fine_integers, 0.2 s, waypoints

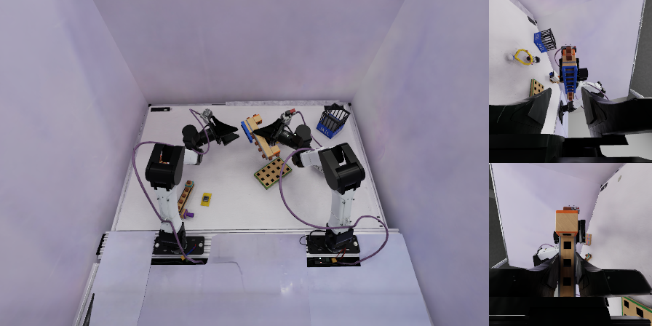R 420 -13 198, 47 87 10, 22 0 -98, 31. L 430 80 190, 41 -91 12, -22 3 98, 62. Camera -178 27 953, 51 1 -86, 0 -100 -2
42002,-1341,19796,-14749,2259,-5578,3127,43032,7997,19021,14633,1712,5002,6203

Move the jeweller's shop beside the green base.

42002,-1341,19796,-14749,2259,-5578,0,42625,9281,19704,14586,1702,5150,6244
